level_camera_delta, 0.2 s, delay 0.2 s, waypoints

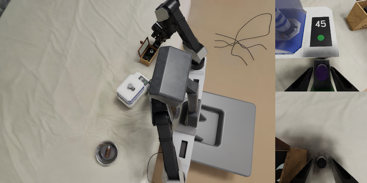R 127 1026 675, -30 94 18, 51 -1 86, 32. L 96 994 315, -25 95 20, 66 1 75, 40. Camera 1051, 0 96 29, 100 0 0

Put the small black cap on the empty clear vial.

R499506499499500500477 L499460502503499501501
